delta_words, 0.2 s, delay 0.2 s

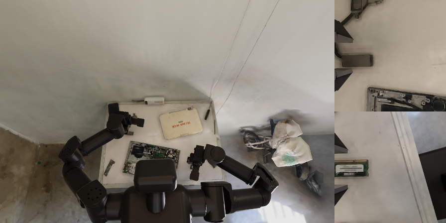R 189 1226 241, 0 100 0, -97 0 23, 48. L -249 1211 460, 0 100 0, -12 0 -99, 40. Camera 1266, 1 90 44, 100 -2 0

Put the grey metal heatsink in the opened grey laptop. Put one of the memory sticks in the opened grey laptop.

R down 6 near 1 tipaway 0 close 1 L right 1 down 9 near 4 ccw 1 close 1
